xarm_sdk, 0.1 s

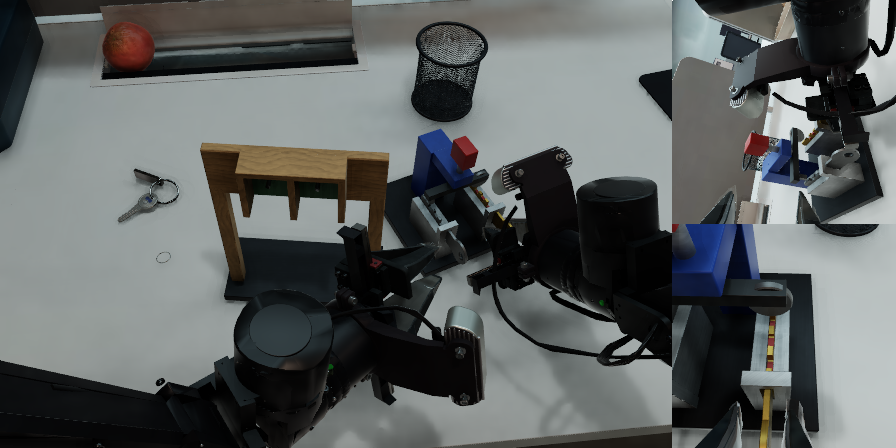R 364 -188 47, 78 27 -57, 34 -94 1, 26. L 258 -74 151, 67 -73 -15, -36 -13 -92, 31. Camera -34 28 611, 60 -5 -80, -8 -100 0
right.set_servo_cartesian([363.8, -187.8, 47.4, 178.6, -55.2, 21.1])
right.set_gripper_position(250)
left.set_servo_cartesian([258.3, -74.0, 150.9, -99.3, -20.5, -134.3])
left.set_gripper_position(302)

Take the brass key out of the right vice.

right.set_servo_cartesian([363.8, -187.8, 47.2, 178.6, -55.2, 21.2])
right.set_gripper_position(247)
left.set_servo_cartesian([258.3, -74.1, 151.1, -99.3, -20.4, -134.3])
left.set_gripper_position(314)
